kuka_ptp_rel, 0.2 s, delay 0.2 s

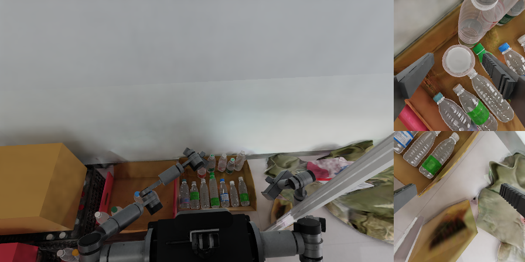R joints 123 -61 -86 -123 41 135 -23, 317 -395 299, 31 1 -95, 64 -74 20, 92. L joints -133 -119 144 -46 -14 73 -19, 526 -47 216, 28 -23 -93, -64 -76 0, 54. Camera -85 27 1486, 56 -4 -83, -7 -100 0

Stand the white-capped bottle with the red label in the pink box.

L: PTP_REL {A1 0.12, A2 0.32, A3 -0.15, A4 -0.28, A5 -0.12, A6 -0.04, A7 0.10}
L: GRIP(13.0)
